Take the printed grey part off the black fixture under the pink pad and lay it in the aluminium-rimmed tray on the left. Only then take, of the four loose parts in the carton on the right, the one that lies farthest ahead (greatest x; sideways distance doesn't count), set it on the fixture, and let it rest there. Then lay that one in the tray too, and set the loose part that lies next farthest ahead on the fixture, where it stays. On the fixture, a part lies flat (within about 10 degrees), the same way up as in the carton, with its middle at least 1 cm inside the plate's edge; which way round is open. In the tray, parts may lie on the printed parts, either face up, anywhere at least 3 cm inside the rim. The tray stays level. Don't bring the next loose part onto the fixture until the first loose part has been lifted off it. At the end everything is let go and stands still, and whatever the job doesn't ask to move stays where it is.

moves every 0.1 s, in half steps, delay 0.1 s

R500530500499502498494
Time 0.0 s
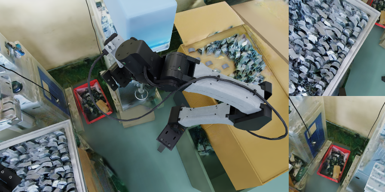C566 R476627338435554553563499578098 L408631246465590526560500580098

R500560502499506496494
R500558502499506496488
R501558502499508498488
R499558506500508502488
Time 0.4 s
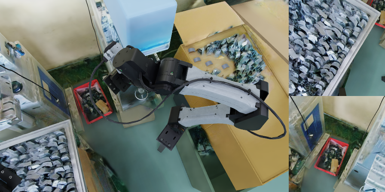C566 R476636338438558553563498577086 L408631246465590526560500580098

R501574506498508500488
R500582508499508496488
R500580510499508496488
R499580512499510496489
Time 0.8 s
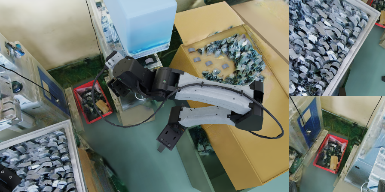C566 R475649338440560553565498576067 L408631246465590526560500580098

R502552511500508498494
R503556513500510498500
R500564516500510498500
R503584519499512494500
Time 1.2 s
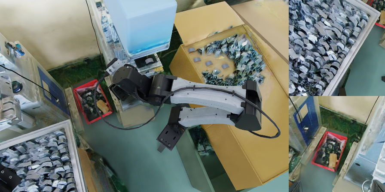C566 R474659339441560554566498575059 L408631246465590526560500580098

R504560515499510494500
R512560519501512496500
R512562526504516501500
R517580531502518499500
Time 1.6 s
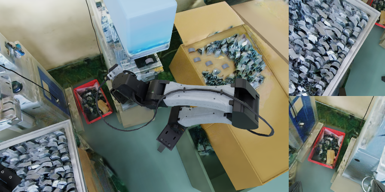C566 R474671341444561556569497573059 L408631246465590526560500580098

R517560523501516494500
R529556526503520497500
R535548535507528506500
R546560540505532505500
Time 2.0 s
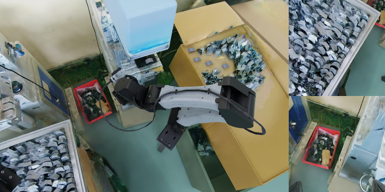C566 R476681344448560560574496568059 L408631246465590526560500580098

R561556546505536503500
R568542552509538506500
R564530549509534506500
R568524552509530504500
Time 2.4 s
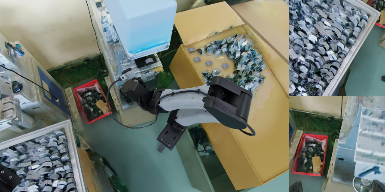C566 R484689351456556570584498554059 L408631246465590526560500580098

R571516556511526507500
R572514559511522505500
R567514554508512500500
R561512552507504498500
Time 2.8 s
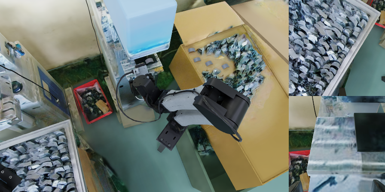C566 R496690362466548581593502537059 L408631246465590526560500580098

R547506542505498497500
R535508535503492497500
R523504530503488497500
R516504527503486497500
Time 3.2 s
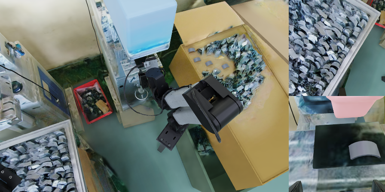C566 R506690372472544585595502531059 L408631246465590526560500580098

R510502519502486499500
R504500517502488499500
R501498515502488499500
R501496515502490499500
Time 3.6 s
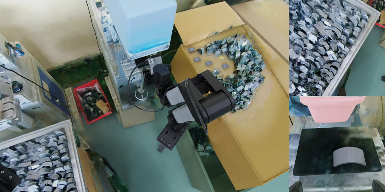C566 R510691375470544585594501533059 L408631246465590526560500580098

R500490518504492501500
R499486520506492501500
R498482524508492502500
R496480524508494502500
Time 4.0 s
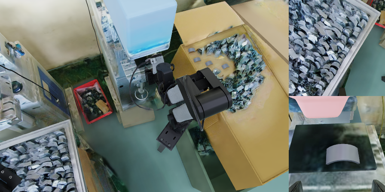C566 R512693376469545584594501534059 L408631246465590526560500580098

R493480521508494502500
R491478520508494502500
R491478518508496502500
R491478518508496502500
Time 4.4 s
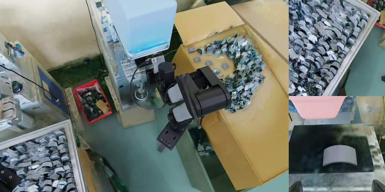C566 R513693377468545583594502535059 L408631246465590526560500580098

R491480518508496502500
R491480518508498502500
R491480518508498500500
R492480517508498500500
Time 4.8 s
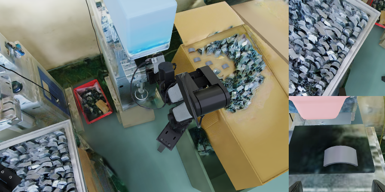C566 R513693377467545583593502536059 L408631246465590526560500580098

R493478519508498500500
R493480519508498502500
R494480517508498502500
R492480517508498502500
R492480517506498501500
R492480517506498501500
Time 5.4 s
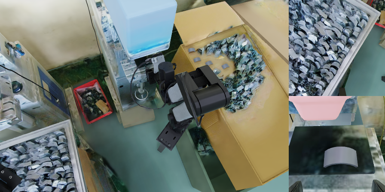C566 R513693377467544583593502536059 L408631246465590526560500580098

R490490533504500499500
R487496544502500499500
R488502551500502498500
R489500545
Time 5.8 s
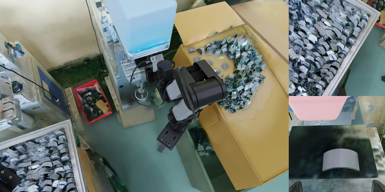C566 R512695380467547582593502536059 L408631246465590526560500580098

R490498539504502499500
R492500533
R494498532502502499500
R497494530
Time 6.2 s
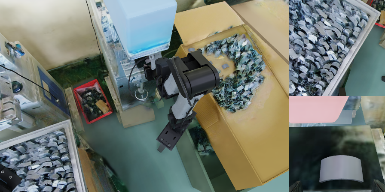C566 R511697383468549581593502536059 L408631246465590526560500580098

R497496528
R495500530
R493504529
R493504529
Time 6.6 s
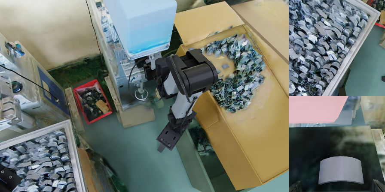C566 R511698383468548582593502536058 L408631246465590526560500580098

R493504529
R493504529
R493502529
R493502529
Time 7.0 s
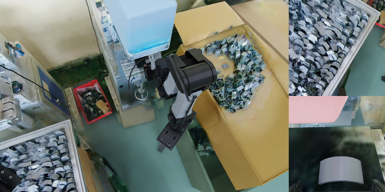C566 R511698383468547582593501535058 L408631246465590526560500580098

R493502529
R493502529
R493502529
R493502529
R493502529
R492502531
R493502529
R493502529
R490490539
R488478549
R488476551
R488476551
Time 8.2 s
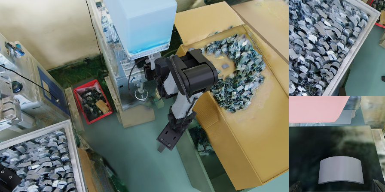C566 R511698383469549581593501536058 L408631246465590526560500580098

R490482549505502503500
R490484549505502503500
R490488549505502503500
R490492549505502503500
R488494549507502504500
R490496549507502504500
R490498549507502504500
R490502549
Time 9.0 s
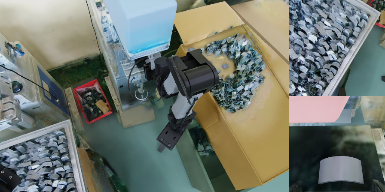C566 R511698383469549581593500536058 L408631246465590526560500580098

R490504549
R490502549
R490502549
R490502549
R490502549
R490502549
R490502549
R490502549
R490502549
R490502549
R490502549
R500500500500500500500
hold
R500490500
R500490500
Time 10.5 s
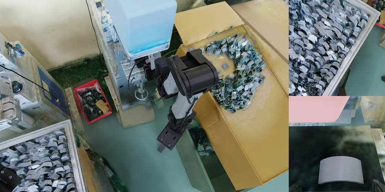C566 R511698383469550581593500536058 L408631246465590526560500580098

R499484506
R498482508506500501500
R498486508
R498486508
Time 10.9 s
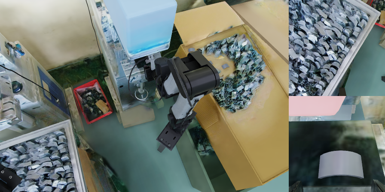C566 R511698382469551580593501536058 L408631246465590526560500580098

R498486508
R501474506509502504500
R503456503517502506500
R506448499519502507500
R506462499513502505500
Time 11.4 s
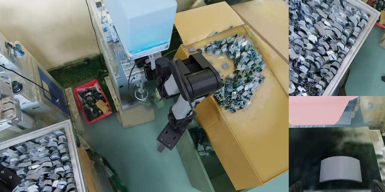C566 R511695382468547582593500536058 L408631246465590526560500580098

R504478501507502504500
R502492500
R502494499
R502494499
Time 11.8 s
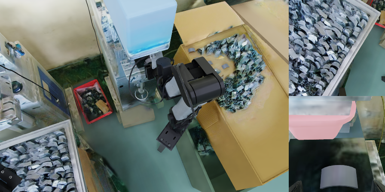C566 R511692383468544584594500535058 L408631246465590526560500580098

R502494499
R502494500
R502494500
R502496500
R502496500
R502496500
R502496500
R502494500
R502496500
R498498516
R493502529500502500500
R491506537498502500500
R488502540500502500500
R490502534500502502500
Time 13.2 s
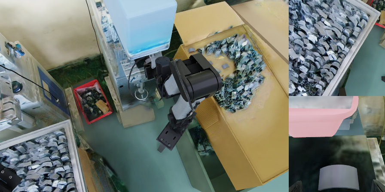C566 R511694384468546583594500535058 L408631246465590526560500580098

R491506527
R494504525501502502500
R494498523
R495498521
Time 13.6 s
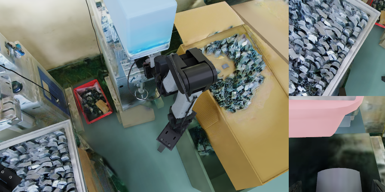C566 R510697386469548582594501535058 L408631246465590526560500580098

R493502519502502500500
R496506517
R499504514
R499504512
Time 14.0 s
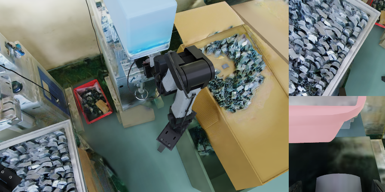C566 R510697387469547583594501535058 L408631246465590526560500580098

R500504510
R500504510
R500504510
R500504510
R500504510
R500504508
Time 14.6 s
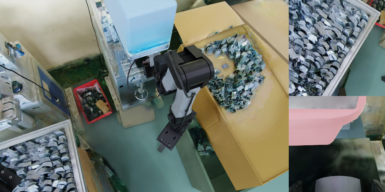C566 R510697388469547583594501535058 L408631246465590526560500580098

R501504506
R501504506
R501504506
R501504506
R499504506
R499504504
hold
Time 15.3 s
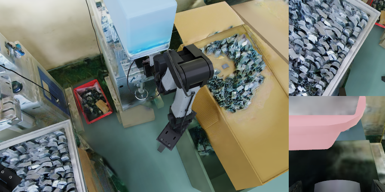C566 R510697389469547583594500534058 L408631246465590526560500580098

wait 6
R500504498
hold
R499502498500498500494
R499504498500498500494
R497504495498498500488
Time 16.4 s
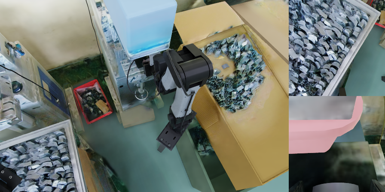C566 R510697389470546583594500534055 L408631246465590526560500580098

R497504495498498500488
R497502495498498500488
R498504493498498500488
R498502493498498500488
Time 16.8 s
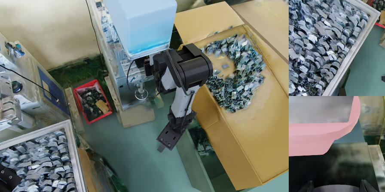C566 R510697390471546584594501533039 L408631246465590526560500580098

R498504493498496500488
R496504493498496500494
R496504493498496500494
R491488477500494500494
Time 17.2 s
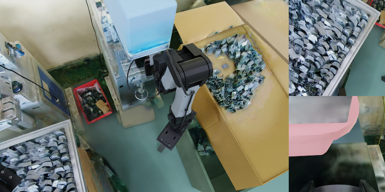C566 R510697390471546584594501533038 L408631246465590526560500580098

R484474463502490500504
R467470442504484501500
R453468433512480501500
R448470436514480501500
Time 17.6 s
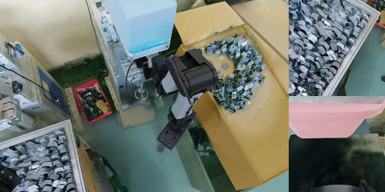C566 R506696383466549581593501538038 L408631246465590526560500580098

R449476440514480501500
R445476445516480504500
R442480443514480503500
R460486455510486502500
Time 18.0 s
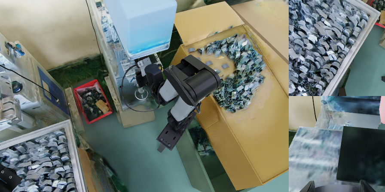C566 R496695373455545577586499551038 L408631246465590526560500580098

R461490458510486502500
R453488458510484502500
R441496448506480499500
R458496461506486499500
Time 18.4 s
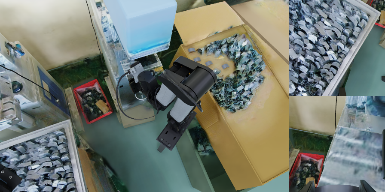C566 R486694365446543573580498560038 L408631246465590526560500580098

R454490468506486501500
R444488468506484501500
R427484464505478503500
R438480477505484505500
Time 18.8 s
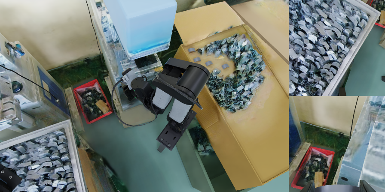C566 R478696357440544566572496569038 L408631246465590526560500580098

R438480477505484505500
R430482473503482505500
R418484465501478502500
R434480476503482505500
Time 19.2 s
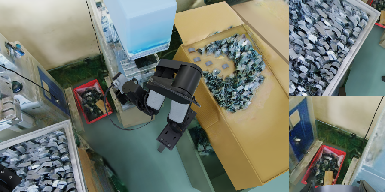C566 R467697351433546559564495576038 L408631246465590526560500580098

R432480473503482505500
R428484466501480504500
R416486457499474504500
R431482469501480506500
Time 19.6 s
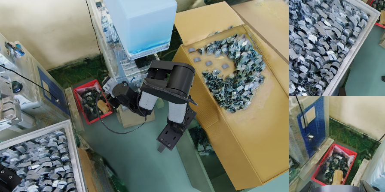C566 R457698346429548551556495583038 L408631246465590526560500580098

R433484463501478506500
R429490454499476504500
R419494443499472504500
R433488453499478504500
